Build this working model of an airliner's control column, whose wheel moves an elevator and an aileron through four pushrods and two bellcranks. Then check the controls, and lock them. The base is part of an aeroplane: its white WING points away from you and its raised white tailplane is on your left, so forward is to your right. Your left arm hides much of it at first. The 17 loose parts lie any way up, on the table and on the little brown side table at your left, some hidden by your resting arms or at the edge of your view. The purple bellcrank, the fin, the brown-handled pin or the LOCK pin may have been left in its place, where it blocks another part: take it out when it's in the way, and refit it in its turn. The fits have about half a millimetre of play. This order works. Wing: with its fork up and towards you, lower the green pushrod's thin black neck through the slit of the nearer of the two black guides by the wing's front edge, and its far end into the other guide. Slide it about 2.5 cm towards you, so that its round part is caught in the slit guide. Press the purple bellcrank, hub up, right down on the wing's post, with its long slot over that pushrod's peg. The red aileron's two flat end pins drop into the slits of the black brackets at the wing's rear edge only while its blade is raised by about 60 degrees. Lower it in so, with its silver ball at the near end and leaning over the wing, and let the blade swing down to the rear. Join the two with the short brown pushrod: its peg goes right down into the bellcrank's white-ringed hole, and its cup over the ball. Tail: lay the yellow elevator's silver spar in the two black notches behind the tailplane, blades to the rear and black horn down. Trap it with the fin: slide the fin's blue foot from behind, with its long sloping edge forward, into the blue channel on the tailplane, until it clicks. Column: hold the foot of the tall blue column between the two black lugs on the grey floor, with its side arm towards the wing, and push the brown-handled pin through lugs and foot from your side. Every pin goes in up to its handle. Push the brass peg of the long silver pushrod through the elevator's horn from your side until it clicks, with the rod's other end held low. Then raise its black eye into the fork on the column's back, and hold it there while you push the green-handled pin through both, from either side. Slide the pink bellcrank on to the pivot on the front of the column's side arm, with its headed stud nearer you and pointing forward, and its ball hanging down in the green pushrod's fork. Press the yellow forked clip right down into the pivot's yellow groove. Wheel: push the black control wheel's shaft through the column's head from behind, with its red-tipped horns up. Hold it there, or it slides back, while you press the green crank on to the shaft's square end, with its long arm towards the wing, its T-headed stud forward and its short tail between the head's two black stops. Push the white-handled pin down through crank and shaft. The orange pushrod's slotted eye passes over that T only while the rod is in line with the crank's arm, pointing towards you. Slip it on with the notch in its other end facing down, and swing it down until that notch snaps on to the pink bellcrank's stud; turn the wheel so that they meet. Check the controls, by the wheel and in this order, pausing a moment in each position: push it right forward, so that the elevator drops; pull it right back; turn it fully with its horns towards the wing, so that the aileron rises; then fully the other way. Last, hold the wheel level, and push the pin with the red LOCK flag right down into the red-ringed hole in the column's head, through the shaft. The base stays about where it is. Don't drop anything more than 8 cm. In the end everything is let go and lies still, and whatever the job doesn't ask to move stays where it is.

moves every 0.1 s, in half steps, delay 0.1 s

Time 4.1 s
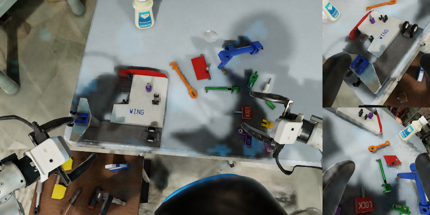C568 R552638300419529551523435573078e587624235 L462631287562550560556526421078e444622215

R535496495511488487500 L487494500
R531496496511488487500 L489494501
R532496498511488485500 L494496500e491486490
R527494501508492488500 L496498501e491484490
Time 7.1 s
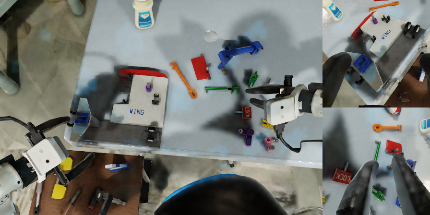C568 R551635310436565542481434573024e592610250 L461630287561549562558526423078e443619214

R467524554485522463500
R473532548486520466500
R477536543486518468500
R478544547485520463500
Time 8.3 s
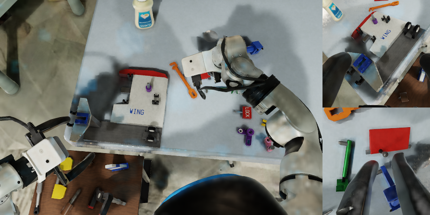C568 R532651336498594535476466591024e559608284 L461630287561549562558526423078e443619214

R494492511504500495500
R493488508505498497500
R491486508505496497500
R489486509505496497500
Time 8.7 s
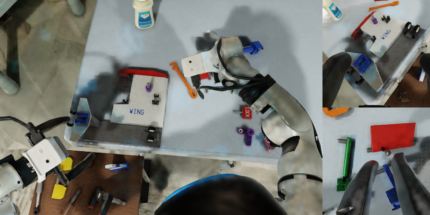C568 R533652337500594534477467592024e557608285 L461630287561549562558526423078e443619214

R489486509505496497500
R494490506
R497496501
hold
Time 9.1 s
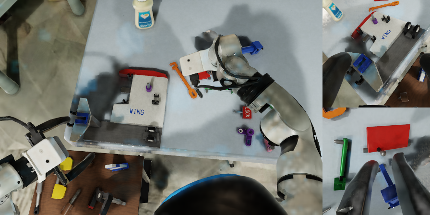C568 R532651337500593536475466591024e556608285 L461630287561549562558526423078e443619214

hold
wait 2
R499504504
R498510506
R500514506502498501500
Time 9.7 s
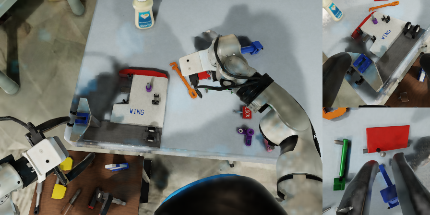C568 R531651338500593536475465590024e556608285 L461630287561549562558526423078e443619214

R502516507
R503518505
R504518506
R503520505
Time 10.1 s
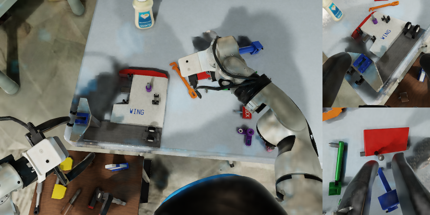C568 R531653339500593537474464590024e555609285 L461630287561549562558526423078e443619214

R503520505
R503518505500500500500
R503518505
R503518505
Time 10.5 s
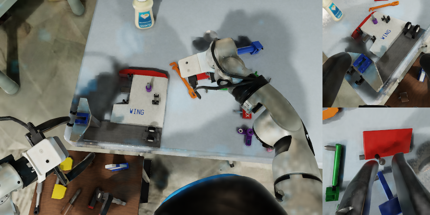C568 R531656340500593537473464590024e553609285 L461630287561549562558526423078e443619214

R503518505
R503518505
R502516507
R503514505
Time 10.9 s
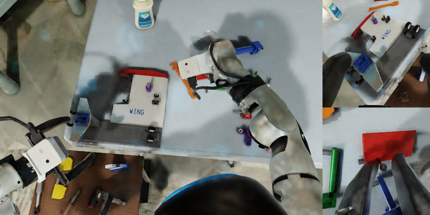C568 R531659340500593537473464590024e552610285 L461630287561549562558526423078e443619214

R503512505
R501508503
R500504500
hold
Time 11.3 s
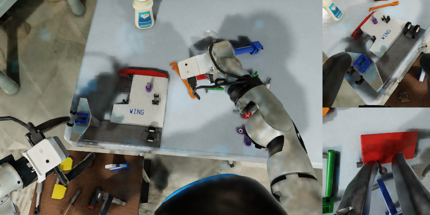C568 R532660341500593537473464590024e550610285 L461630287561549562558526423078e443619214

hold
hold
hold
R502502501500500500476
